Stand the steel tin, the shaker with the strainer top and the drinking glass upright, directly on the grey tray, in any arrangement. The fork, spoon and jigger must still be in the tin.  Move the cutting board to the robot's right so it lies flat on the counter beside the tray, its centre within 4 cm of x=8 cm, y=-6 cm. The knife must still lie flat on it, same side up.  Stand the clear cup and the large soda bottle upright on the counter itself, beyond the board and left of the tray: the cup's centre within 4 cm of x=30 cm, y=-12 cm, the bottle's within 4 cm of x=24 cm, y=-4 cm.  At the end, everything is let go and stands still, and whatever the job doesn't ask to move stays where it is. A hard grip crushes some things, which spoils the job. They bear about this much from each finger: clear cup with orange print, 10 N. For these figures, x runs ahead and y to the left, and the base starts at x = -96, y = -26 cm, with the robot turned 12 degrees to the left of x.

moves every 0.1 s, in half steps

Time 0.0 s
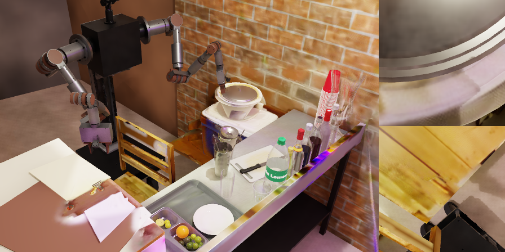C535 R389792613502600497400502505072e385771673 L555794770517597483489485402072e492780789 E500536

L500466465500516500500 B500500499
L502428425499532499500
L504416414497534497500
L504416414499534499500
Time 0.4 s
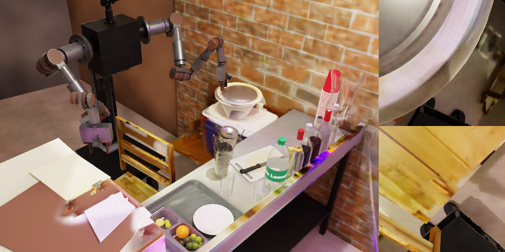C535 R389792613502600497400502505072e385771673 L554782757512597481470485406072e498771782 E500536

L505416416499534499500
L503416415499536499500
L501450452499520499500
L501482487
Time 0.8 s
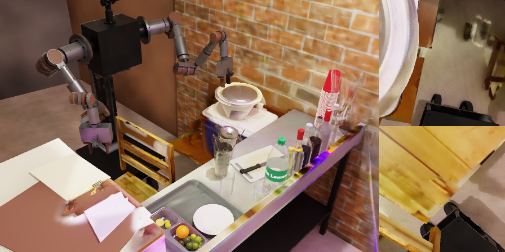C535 R389792613502600497400502505072e384771673 L554770743509597478452485414072e504759774 E500536

L500494497
L500494497
L500494497
L501496499
R507496498499498499500e501498499
R524486492494488497500e501496496
R549472486490478493500e501494493
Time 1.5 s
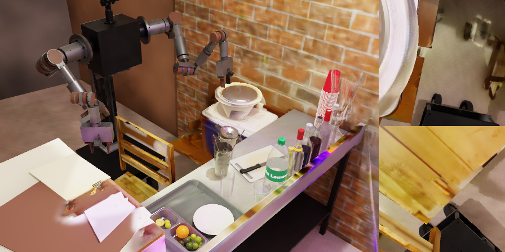C535 R392791613503600495400503499072e384771672 L554770743509597478452485414072e504759774 E500536

R573458483483468489500e502490489
R592446487478456488500e502488489
R610436496476448488500e504486484
R622428507474442487500e502484480
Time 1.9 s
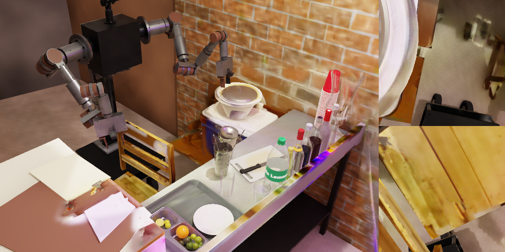C535 R414779611517597482407510463072e385768669 L554770743509597478452485414072e504759774 E500536

R630424525471434487500e501482479
R629426547471430490500e501482479
R624432569471426492500e499480475
R616442592473422494500e498478473
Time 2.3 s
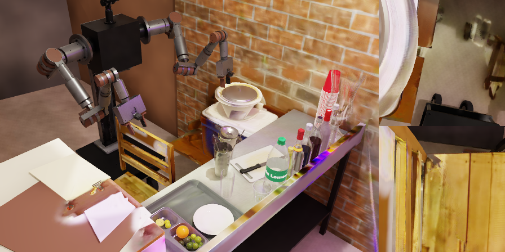C535 R442764624537590477442503418072e385764664 L554770743509597478452485414072e504759774 E500536

R601458608476422499500e498478470
R582474620477424504500e498476470
R559492627482426508500e495476470
R535510623485430510500e493476469
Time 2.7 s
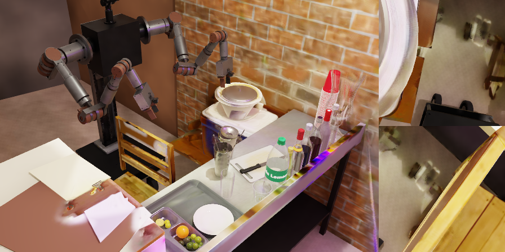C535 R458760650544589488497489401072e384760658 L554770743509597478452485414072e504759774 E500536

R514524617486434515500e490478469
R495534608489438517500e492476471
R479540596494444519500e491478472
R469544577495452520500e491480472
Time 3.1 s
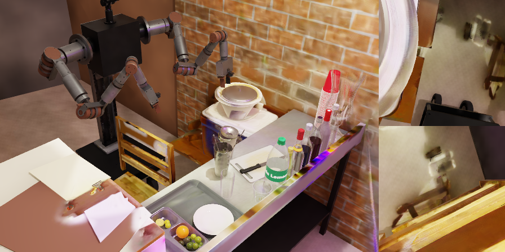C535 R456768673534594501543486411072e382755652 L554770743509597478452485414072e504759774 E500536

R464542562496460519500e492482476
R462540549498468517500e492484479
R467532535499476516500e494486483
R474522522500482511500e497490489
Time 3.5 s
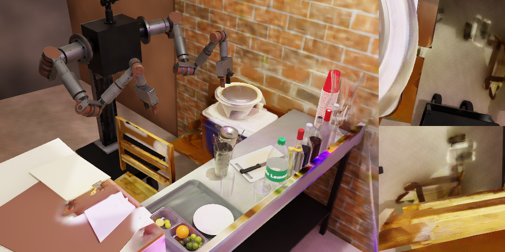C535 R449776683522597507564492423072e380752648 L554770743509597478452485414072e504759774 E500536

R483512512500490506500e496494493
R494504503e500498497
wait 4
B505501500
B510503501
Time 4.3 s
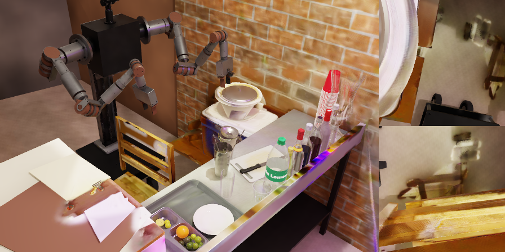C535 R448777684520598508566493425072e380752646 L555770743509597478452485414072e504759774 E500536

B514504501
B518505501
B519506501
B519506501
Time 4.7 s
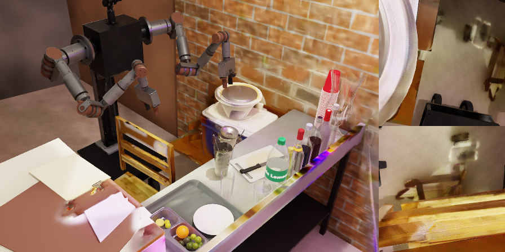C535 R451777682520598508566493425072e384752644 L558770740509597478452485414072e508759772 E500536

B519506502
B519506502
B519506502
B519506502
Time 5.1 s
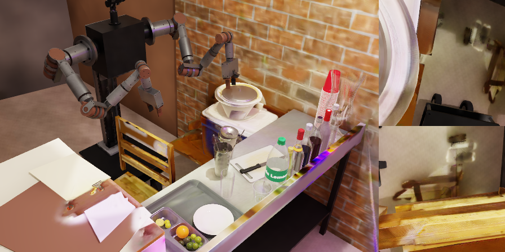C535 R456777679519598508566493425072e388752642 L563770738509597478452485414072e512759769 E500536

B519506502
B518506502
B518506502
B518506502
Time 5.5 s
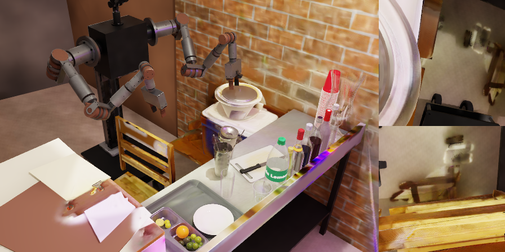C535 R460777677519598508567493426072e393752639 L567770737509597478452485414072e516759767 E500536

B519506502
B519506502
B519506502
B519506502
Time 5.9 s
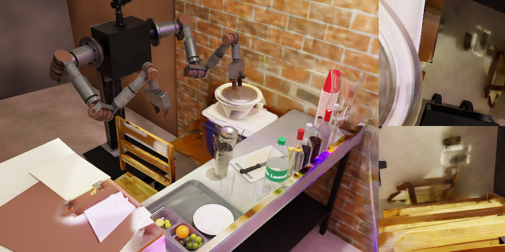C535 R465777675519598508567493426072e398752637 L571770735509597478452485413072e521759765 E500536

B519506502
B519506502
B519506502
B519504501
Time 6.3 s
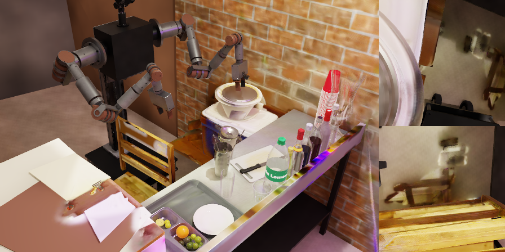C535 R470777672519598508567493426072e403752634 L576770733509597478453485413072e525759763 E500536

B519503501
B519503501
B519502500
B519503500
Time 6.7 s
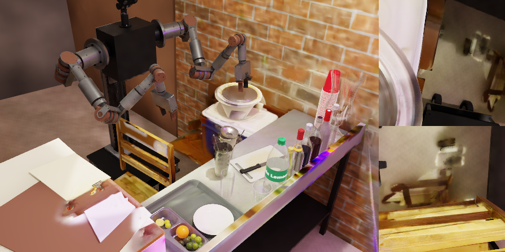C535 R474777669519598508567493426072e407752631 L580770730509597478453485413072e529759760 E500536

B519502500
B519502500
B519502500
B519502500
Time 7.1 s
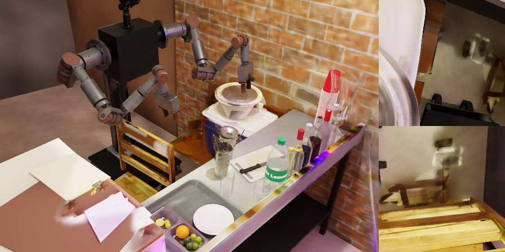C535 R477777666519598508567493426072e410752627 L583770726509597478453485413072e532759757 E500536

B519502500
B520502500
B520502500
B520503500
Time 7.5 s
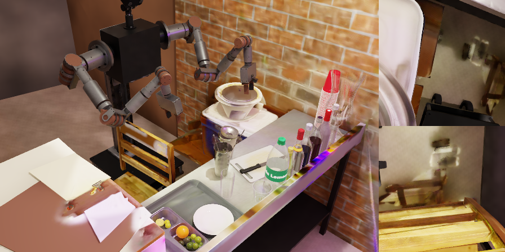C535 R481777662519598508567493426072e414752624 L587770723509597478453485413072e536759753 E500536

B520503500
B519503500
B519502500
B519502500
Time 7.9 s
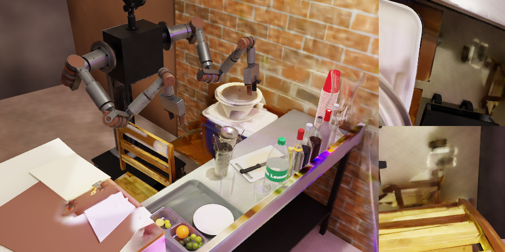C535 R485777659519598508567493426072e418752621 L591770719509597478453485413072e540759750 E500536

B519502500
B519502500
B519502500
B519502499
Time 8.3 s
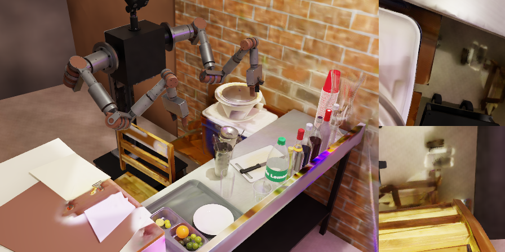C535 R488777656519598508567493426072e421752617 L594770716509597478453485413072e543759747 E500536

B520502499
B520502500
B520502500
B520502500
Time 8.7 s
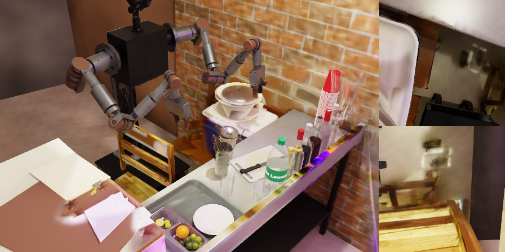C535 R492777652519598508567493426072e425752614 L598770713509597478453485413072e547759743 E500536

B519503500
B519503500
B519503500
B519502500
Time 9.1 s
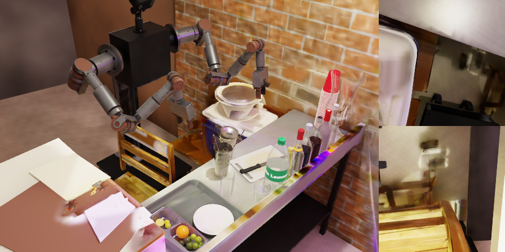C535 R496777649519598508567493426072e429752611 L602770709509597478453485413072e551759740 E500536

B519502500
B519502500
B519502500
B520502500
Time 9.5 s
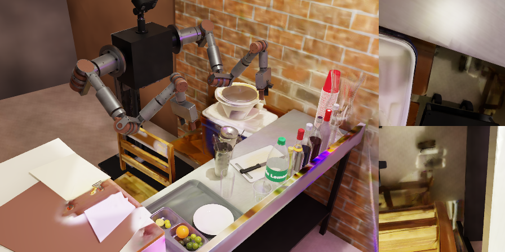C535 R499777646519598508567493426072e432752607 L605770706509597478453485413072e555759737 E500536

B520502499
B520502499
B519502500
B519502500
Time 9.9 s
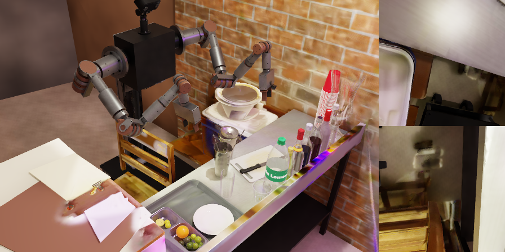C535 R503777642519598508567493426072e436752604 L609770703509597478453485413072e558759733 E500536

B519502500
B519502500
B520503500
B520503500
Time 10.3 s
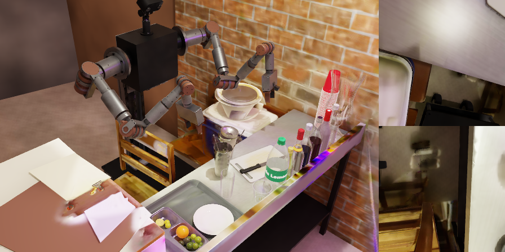C535 R507777639519598508567493426072e440752601 L613770699509597478453485413072e562759730 E500536

B520503500
B519502500
B519502500
B519502499
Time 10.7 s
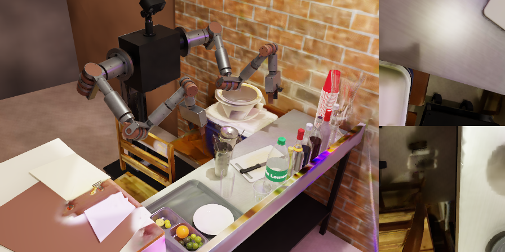C535 R510777635519598508567493426072e443752597 L617770696509597478453485413072e566759726 E500536

B519502499
B519502500
B519502500
B519502500
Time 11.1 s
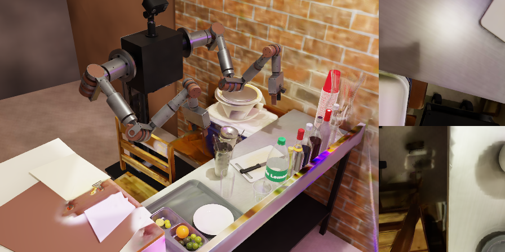C535 R514777632519598508567493426072e447752594 L620770693509597478453485413072e569759723 E500536

B520502500
B520502500
B520502500
B519502500
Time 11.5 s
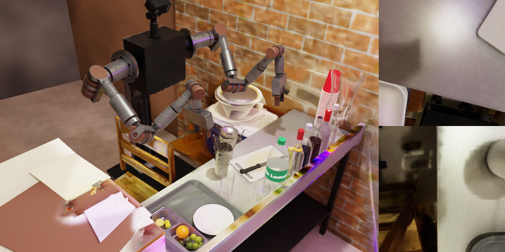C535 R518777629519598508567493426072e451752590 L624770689509597478453485413072e573759720 E500536

B519503500
B519503499
B519503499
B519502500
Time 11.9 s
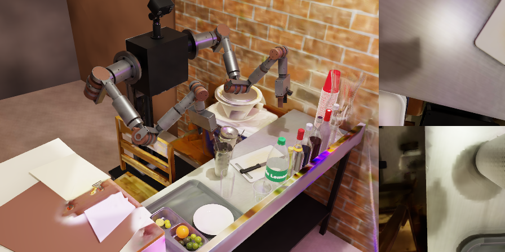C535 R521777625519598508567493426072e454752587 L628770686509597478453485413072e577759716 E500536

B519502500
B520502500
B520502500
B520502500
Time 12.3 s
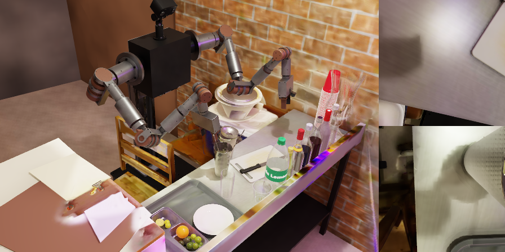C535 R525777622519598508567493426072e458752584 L631770682509597478453485413072e580759713 E500536

B520502500
B519502500
B519502500
B514502500
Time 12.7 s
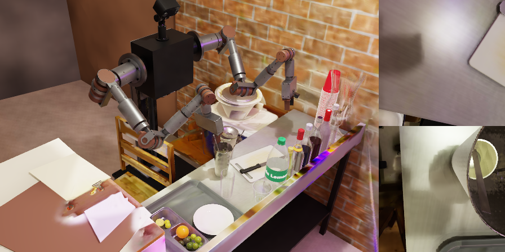C535 R529777619519598508567493426072e462752581 L635770679509597478453485413072e584759710 E500536

B509502499
B505502500
hold
hold
hold
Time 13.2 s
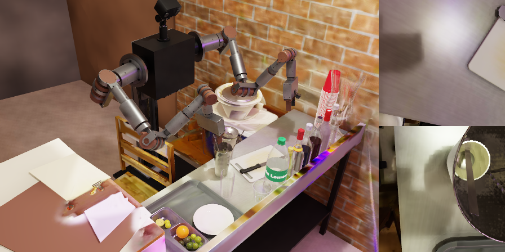C535 R530777618519598508567493426072e463752579 L636770678509597478453485413072e585759709 E500536

R506510500500500500468
R511520497499500499468
R510520496497500500488
R507522498
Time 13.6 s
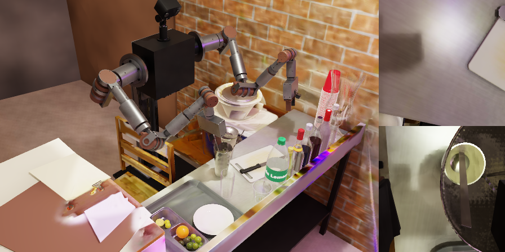C535 R532780617520598507567492426042e463753580 L636770678509597478453485413072e585759709 E500536

R506526503
R504526501
R504526501
R506528503
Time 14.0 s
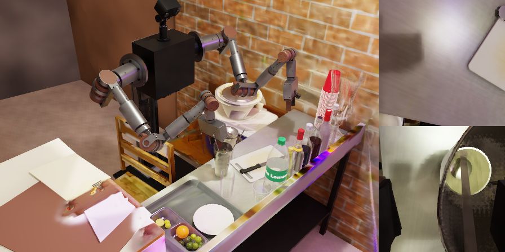C535 R534786617520598507567491426041e461755580 L636770678509597478453485413072e585759709 E500536

R506528503
R501520501
R500508500501500501460
R500500500501500501460
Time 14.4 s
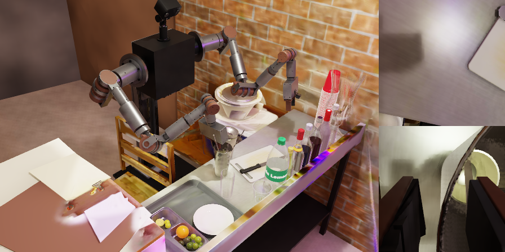C535 R534789617520598507567492426013e461757581 L636770678509597478453485413072e585759709 E500536

R500498500500500500481
R499500501500500500494
R500500500500500500494
R500500500500500500494
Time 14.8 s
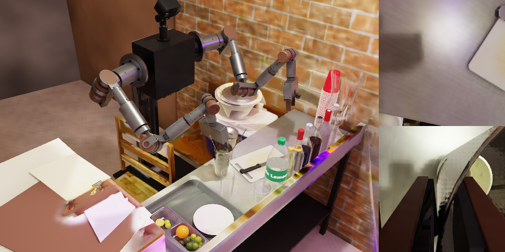C535 R535789617520598507567491426007e461757581 L636770678509597478453485413072e585759709 E500536

R499494501
R500486500
R477472500
R453462502
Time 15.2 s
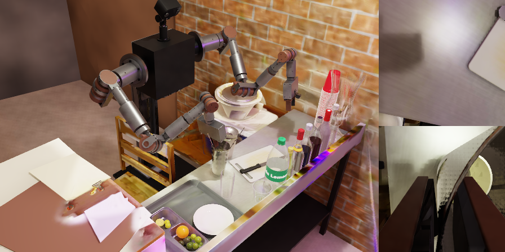C535 R531786618519598508568493427007e460756580 L636770678509597478453485413072e585759709 E500536

R448458502
R449458501
R449458501
R451458502
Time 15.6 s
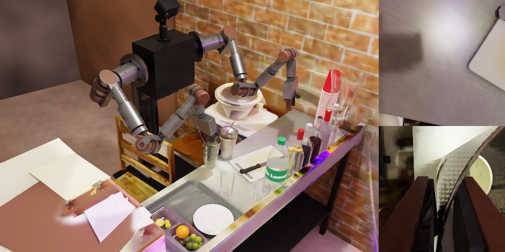C535 R519777619519598508567493427007e458755577 L636770678509597478453485413072e585759709 E500536

R475476500e493482479
R496494499e494486486
hold
hold
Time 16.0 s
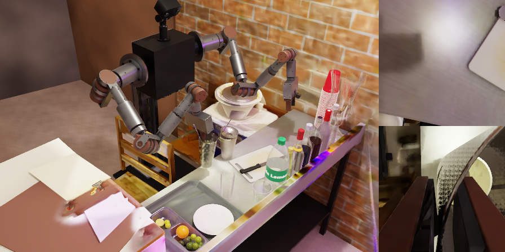C535 R516775619519598507568493427007e457753574 L636770678509597478453485413072e585759709 E500536

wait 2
R500502492500502500494e494496492
R498510462497506500494e477482466
R493518424494512503494e452460437
R484522390493518504494e429442415
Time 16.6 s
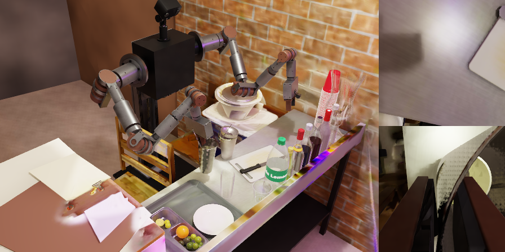C535 R515778608518598504563491423007e449747565 L636770678509597478453485413072e585759709 E500536

R472522362493524504494e406426407
R458518340496532504494e385416409
R445512330497540503494e371412420
R435504331500544500494e367414439
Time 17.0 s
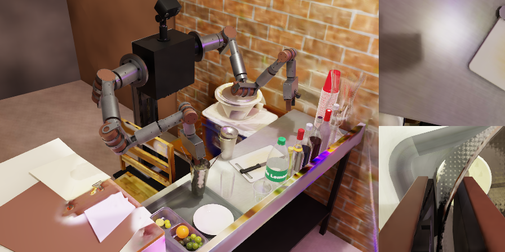C535 R506782575517599498542491410007e426730548 L636770678509597478453485413072e585759709 E500536

R428496344503542497494e366422457
R428492364503540494494e381436474
R443490398503532494494e408452489
R462494438500518497494e446472495
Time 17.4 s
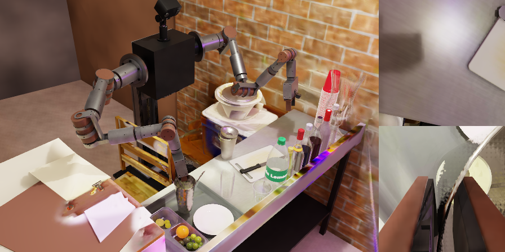C535 R493781549520598496516492402007e403718542 L636770678509597478453485413072e585759709 E500536

R484496476499508499494e479490499
R497498497
hold
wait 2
R501512499
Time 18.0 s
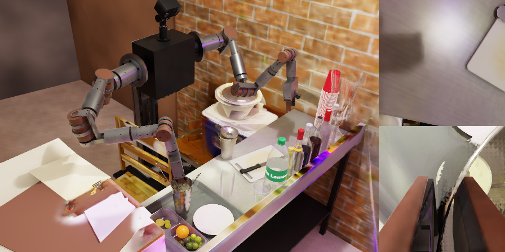C535 R491781547520598495513492401007e400717542 L636770677509597478452485413072e585759708 E500536

R501524499
R500528500
R500528500501498501494
R500522500
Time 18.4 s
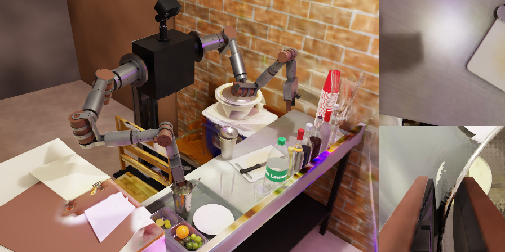C535 R491787548520598496514493401007e400719542 L636770677509597478452485413072e585759708 E500536

R499514501
R499510501
R500506500500500500534
R500502500500500500534
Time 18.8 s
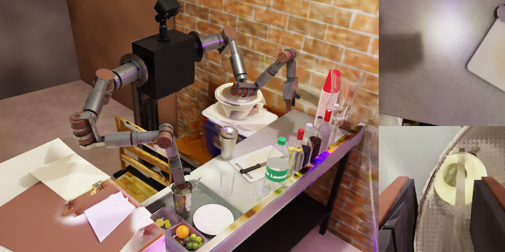C535 R491788548520598496514493401032e400720542 L636770677509597478452485413072e585759708 E500536

R500500500500500500517
hold
hold
hold
R492464503
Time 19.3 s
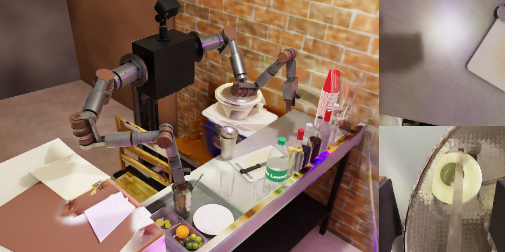C535 R491787548520598496514493401040e400720542 L636770677509597478452485413072e585759708 E500536

R483426503
R490436502499500499532
R496462499499500499532
R497484500500500500512
